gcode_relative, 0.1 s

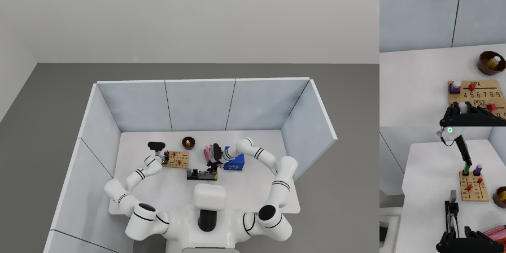R 371 -37 155, 1 50 -87, 100 -3 0, 25. L 470 247 90, 54 -4 -84, -7 -100 0, 19. Camera -181 45 1381, 57 3 -82, 2 -100 -2

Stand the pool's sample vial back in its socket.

T1 G91 G1 X0.0 Y0.0 Z0.0 A0.0 B0.0 C0.0 S25.7
T2 G91 G1 X-0.5 Y-0.6 Z-1.6 A0.0 B0.0 C0.0 S0.0
